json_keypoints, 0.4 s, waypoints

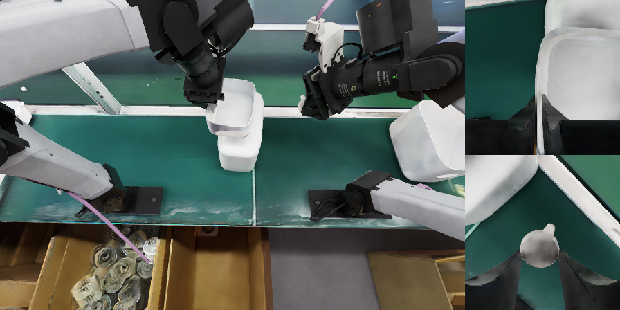R 198 -171 192, 45 44 -78, 70 -72 -1, 40. L 198 60 188, 36 -9 -93, -13 -99 4, 5. Camera -87 2 567, 38 1 -92, 2 -100 -1
{"right": {"points": [144.1, -224.8, 284.9, 177.1, -150.0, 192.1, 218.6, -192.8, 191.5]}, "left": {"points": [154.9, 70.7, 299.3, 196.1, 48.2, 188.2, 199.4, 72.6, 187.2]}}

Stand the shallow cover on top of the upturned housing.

{"right": {"points": [144.1, -224.8, 284.9, 180.7, -153.7, 192.1, 215.0, -189.1, 191.6]}, "left": {"points": [157.8, 43.0, 285.2, 206.1, 29.1, 175.8, 208.0, 49.0, 175.9]}}
